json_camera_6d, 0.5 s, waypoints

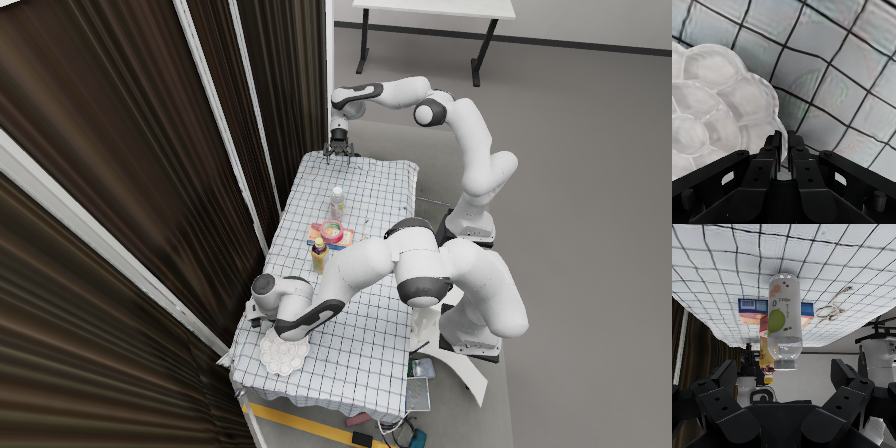R 11 -287 1422, -3 99 -15, 100 3 -2, 85. L -205 369 1122, 1 60 80, -25 -77 58, 6. Camera 1164, 0 -59 -80
{"right": {"position": [0.011, -0.287, 1.422], "rotation": [0.016, 0.150, 0.989, 0.999, 0.027, -0.020], "gripper": 0.085}, "left": {"position": [-0.205, 0.369, 1.122], "rotation": [-0.967, 0.206, -0.149, -0.254, -0.772, 0.583], "gripper": 0.006}}

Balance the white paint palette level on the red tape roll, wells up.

{"right": {"position": [0.011, -0.287, 1.422], "rotation": [0.015, 0.150, 0.989, 0.999, 0.028, -0.020], "gripper": 0.085}, "left": {"position": [-0.132, 0.313, 1.099], "rotation": [-0.967, 0.205, -0.150, -0.254, -0.773, 0.581], "gripper": 0.000}}
